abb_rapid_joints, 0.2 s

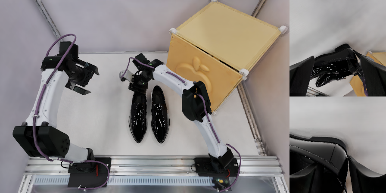R joints 40 139 126 -54 -23 -44, 386 78 66, 1 54 -84, 100 -2 0, 42. L joints 1 86 90 -69 -3 -66, 336 285 229, 42 5 -91, 84 -40 37, 85. Camera -114 16 859, 51 3 -86, 1 -100 -3
T_ROB_R: MoveAbsJ [39.7,138.9,126.0,-54.3,-23.4,-43.8], vmax, fine, tool0;
T_ROB_R: g_MoveTo 42.5;
T_ROB_L: MoveAbsJ [0.5,86.4,90.0,-68.8,-3.2,-65.9], vmax, fine, tool0;
T_ROB_L: g_MoveTo 85.0;

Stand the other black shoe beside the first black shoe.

T_ROB_R: MoveAbsJ [40.3,138.5,124.5,-52.3,-23.2,-42.1], vmax, fine, tool0;
T_ROB_R: g_MoveTo 83.8;
T_ROB_L: g_MoveTo 85.8;
